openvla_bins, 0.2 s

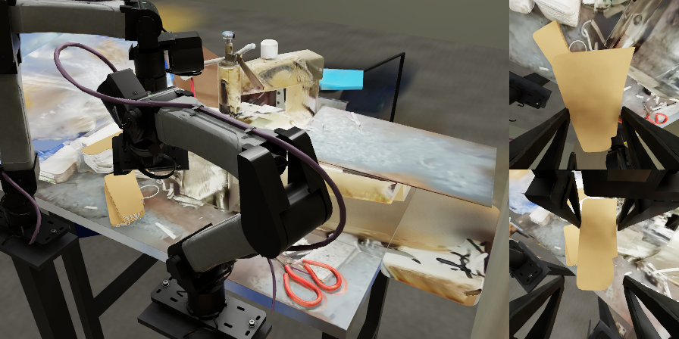R -190 -14 912, -13 22 97, 99 -8 15, 78. L -197 -63 999, 0 84 55, 100 -4 6, 66. Camera 677, 0 -84 -55

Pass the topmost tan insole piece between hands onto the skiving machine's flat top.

127 129 133 128 128 128 224 128 128 128 128 128 128 175
